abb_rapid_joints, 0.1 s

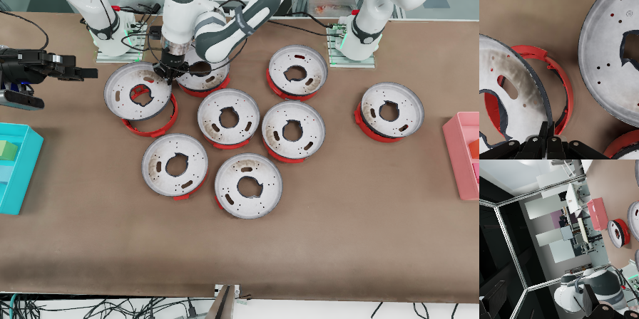R joints -2 -9 -8 -129 85 84 -11, 483 -319 516, 1 100 1, -35 1 -94, 87. L joints -55 43 -18 -82 19 141 80, 274 -234 164, 10 -30 -95, -31 90 -32, 4. Camera 881 24 1056, -33 0 -95, -1 100 0
T_ROB_R: MoveAbsJ [-1.5,-8.8,-7.8,-129.2,84.6,83.6,-11.3], vmax, fine, tool0;
T_ROB_R: g_MoveTo 87.0;
T_ROB_L: MoveAbsJ [-55.3,43.2,-17.8,-81.8,18.5,141.2,79.7], vmax, fine, tool0;
T_ROB_L: g_MoveTo 3.7;

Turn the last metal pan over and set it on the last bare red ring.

T_ROB_R: g_MoveTo 87.5;
T_ROB_L: MoveAbsJ [-55.2,43.4,-17.7,-81.8,18.5,141.5,79.7], vmax, fine, tool0;
T_ROB_L: g_MoveTo 0.0;
